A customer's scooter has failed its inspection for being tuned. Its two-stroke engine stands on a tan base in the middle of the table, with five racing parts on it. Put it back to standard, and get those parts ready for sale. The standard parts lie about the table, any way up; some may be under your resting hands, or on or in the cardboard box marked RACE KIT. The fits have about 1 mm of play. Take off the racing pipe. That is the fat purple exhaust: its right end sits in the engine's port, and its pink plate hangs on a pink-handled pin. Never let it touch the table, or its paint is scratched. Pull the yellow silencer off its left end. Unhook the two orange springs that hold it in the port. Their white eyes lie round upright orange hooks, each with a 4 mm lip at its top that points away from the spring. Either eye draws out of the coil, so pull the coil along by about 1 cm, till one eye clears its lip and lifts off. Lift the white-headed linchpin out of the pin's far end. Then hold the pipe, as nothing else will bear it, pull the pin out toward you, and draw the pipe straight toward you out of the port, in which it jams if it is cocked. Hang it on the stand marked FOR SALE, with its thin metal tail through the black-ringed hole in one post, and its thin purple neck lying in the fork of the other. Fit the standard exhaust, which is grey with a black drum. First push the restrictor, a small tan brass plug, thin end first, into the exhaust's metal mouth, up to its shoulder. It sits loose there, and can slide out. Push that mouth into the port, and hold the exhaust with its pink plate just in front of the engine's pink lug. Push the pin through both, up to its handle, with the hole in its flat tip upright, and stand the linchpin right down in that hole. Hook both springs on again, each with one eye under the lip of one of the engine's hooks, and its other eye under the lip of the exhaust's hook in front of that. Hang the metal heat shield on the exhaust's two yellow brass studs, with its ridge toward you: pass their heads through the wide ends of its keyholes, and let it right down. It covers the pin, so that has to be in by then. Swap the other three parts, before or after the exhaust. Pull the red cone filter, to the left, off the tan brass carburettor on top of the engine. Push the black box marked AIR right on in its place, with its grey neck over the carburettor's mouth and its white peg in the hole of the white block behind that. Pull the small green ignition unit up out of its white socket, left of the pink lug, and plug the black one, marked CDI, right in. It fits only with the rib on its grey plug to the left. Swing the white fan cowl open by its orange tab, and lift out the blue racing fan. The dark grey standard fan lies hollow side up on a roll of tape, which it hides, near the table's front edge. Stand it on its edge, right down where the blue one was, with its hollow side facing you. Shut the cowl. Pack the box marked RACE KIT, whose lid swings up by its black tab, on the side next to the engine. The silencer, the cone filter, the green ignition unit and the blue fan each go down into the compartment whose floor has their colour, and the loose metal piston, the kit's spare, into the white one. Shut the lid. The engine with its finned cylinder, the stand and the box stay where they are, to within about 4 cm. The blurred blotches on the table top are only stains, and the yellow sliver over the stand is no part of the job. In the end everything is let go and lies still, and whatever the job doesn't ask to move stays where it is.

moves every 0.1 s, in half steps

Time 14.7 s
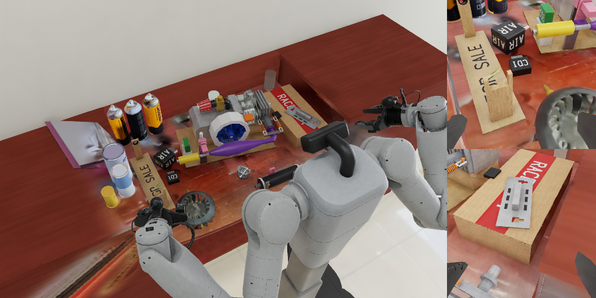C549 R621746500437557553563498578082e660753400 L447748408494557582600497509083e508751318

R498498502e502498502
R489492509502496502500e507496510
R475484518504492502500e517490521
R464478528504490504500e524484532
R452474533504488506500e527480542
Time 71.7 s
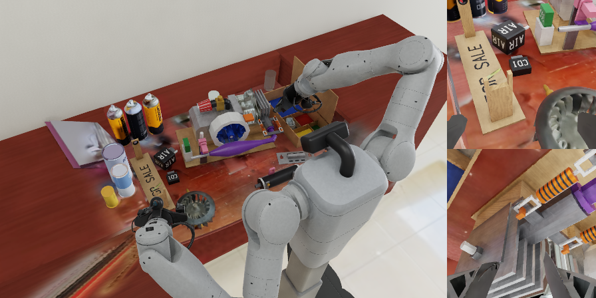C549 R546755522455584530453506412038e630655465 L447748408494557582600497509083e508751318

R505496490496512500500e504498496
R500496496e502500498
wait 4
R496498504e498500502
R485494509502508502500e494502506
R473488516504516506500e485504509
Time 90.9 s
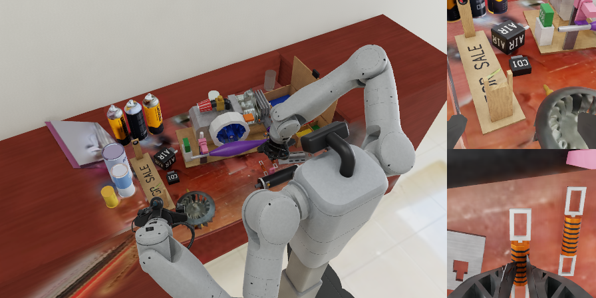C549 R543788482496599514404500472012e607674483 L447748408494557582600497509083e508751318

hold
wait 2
R500512500
R500524500
R502522500
R502520500
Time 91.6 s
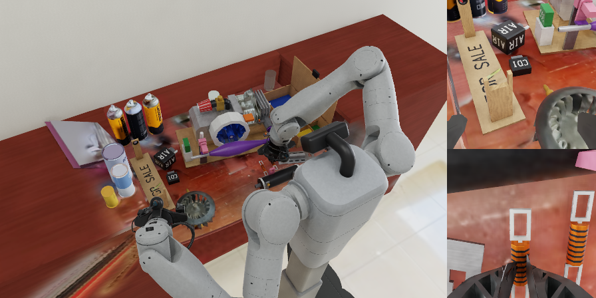C549 R543792482495599514404500472012e606676483 L447748408494557582600497509083e508751318

R500522500
R500518498
R500510498
R500504500500502500514
R500502500500502500514
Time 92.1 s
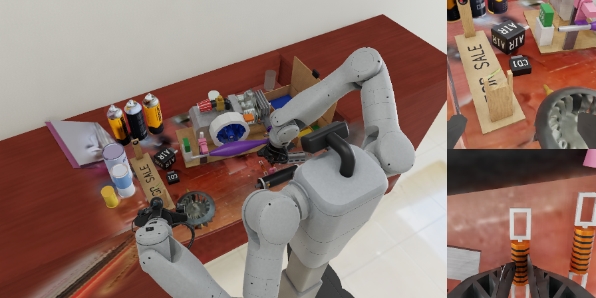C549 R543794482495599514404500473018e605678484 L447748408494557582600497509083e508751318

R500502498500500498511
hold
hold
hold
hold
R500468500
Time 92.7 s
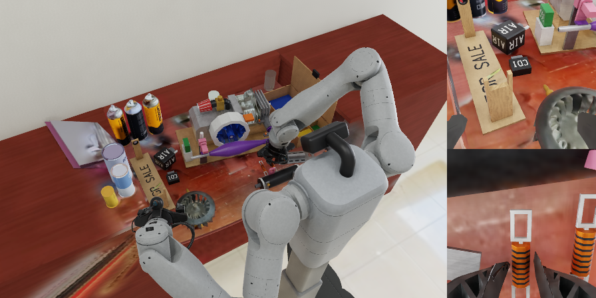C549 R543794482497599514404501473024e605677484 L447748408494557582600497509083e508751318

R500436500
R494428504500500504534
R496442502500500502534
R498468502502500502520
R496488502
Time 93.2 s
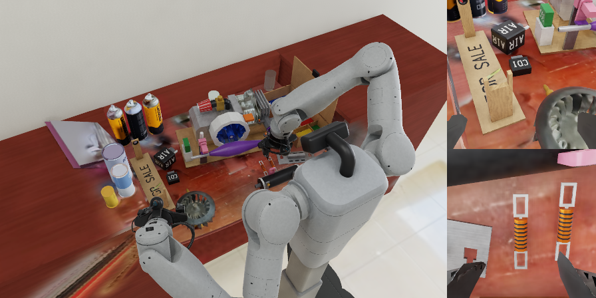C549 R543782482496599514404500473057e610671481 L447748408494557582600497509083e508751318

hold
hold
hold
R465462518505488512500e509480489
R399376540520460535500e529438460
R363300544533440550500e546410435
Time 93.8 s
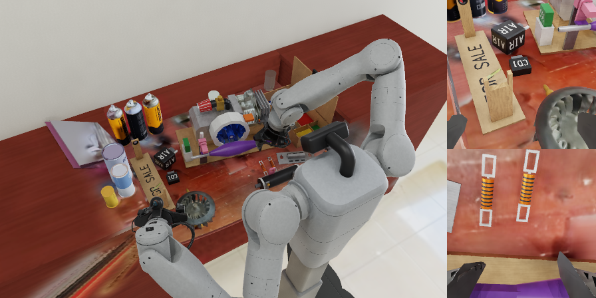C549 R530767486477595519412488454057e613665477 L447748408494557582600497509083e508751318

R396318522530452540500e544426439
R459410507515480517500e522466467
R494480500504494502500
hold
hold
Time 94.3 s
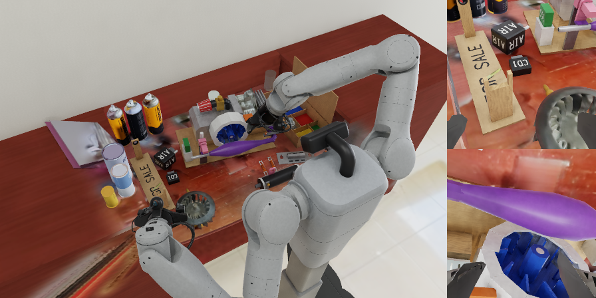C549 R521750488462589524422483440057e617657470 L447748408494557582600497509083e508751318

hold
R496500504e498500500
R483496515506496504500e490498499
R466492532512492507500e482496499
R453488545516488507500e470496500
R441484554519482509500e462496500
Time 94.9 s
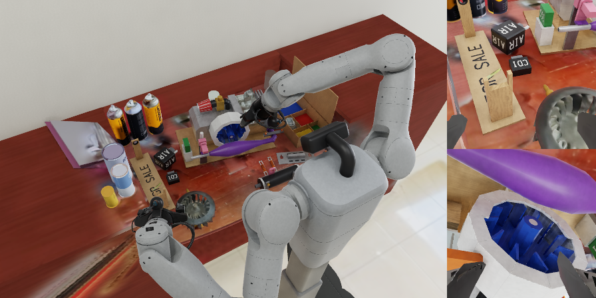C549 R513747495455585529428485432057e613656470 L447748408494557582600497509083e508751318

R432484560523476509500e456496499
R428482562526472508500e450498497
R426482558528468504500e444498497
R429484554530464500500e440500494
R433490546530460494500e438502492
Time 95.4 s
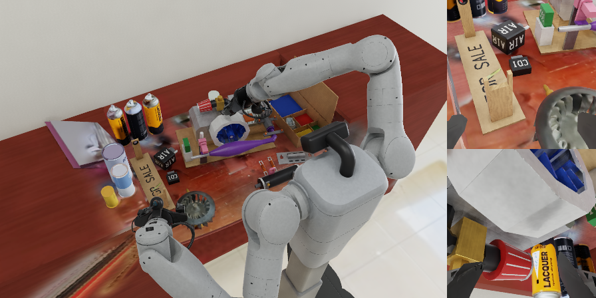C549 R493741509441574532454502411057e600655468 L447748408494557582600497509083e508751318

R439494542531460490500e436504490
R448500535531458486500e437506488
R458506529529458480500e441508486
R468510526528462476500e441512486
R474510524528466474500e445512485
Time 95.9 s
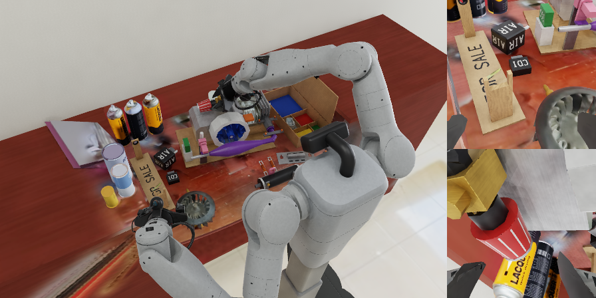C549 R482741516442576530493532405057e585657465 L447748408494557582600497509083e508751318

R485512521526468474500e451512485
R491510519522474473500e457512485
R497508520518480475500e463512488
R497506516515484479500e469510488
R499506514511488485500e477508491
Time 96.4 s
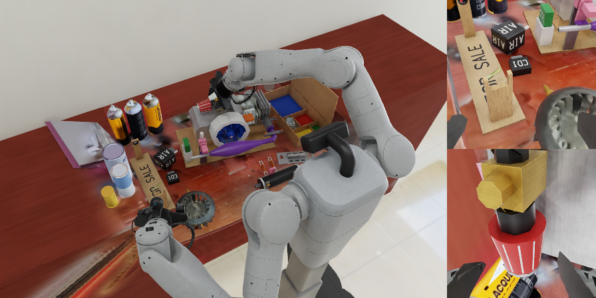C549 R481743520453582532521546414057e576659462 L447748408494557582600497509083e508751318

R500504506507494490500e486506495
R500502504e496502500
hold
R496504496
R496504496
R496502496
R496502498
R498502498
